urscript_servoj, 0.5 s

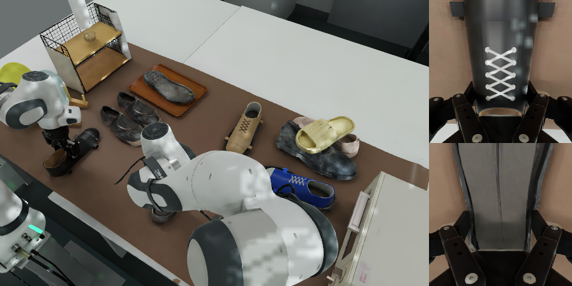R joints -11 18 62 -130 -24 135 67, 326 -3 29, 0 0 -100, 3 -100 0, 75. L joints -10 -34 9 -172 6 131 -8, 255 422 29, -16 -2 -99, 9 -100 0, 70. Camera -6 -375 965, 51 31 -80, 52 -85 1
servoj([-0.1868, 0.3098, 1.0735, -2.2680, -0.4125, 2.3614, 1.1675]) # right
rq_move(37) # right
servoj([-0.1769, -0.5945, 0.1581, -3.0037, 0.0988, 2.2799, -0.1358]) # left
rq_move(52) # left

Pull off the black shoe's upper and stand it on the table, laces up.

servoj([-0.1729, -0.6076, 0.1524, -3.0179, 0.1015, 2.2880, -0.1397]) # left
rq_move(0) # left
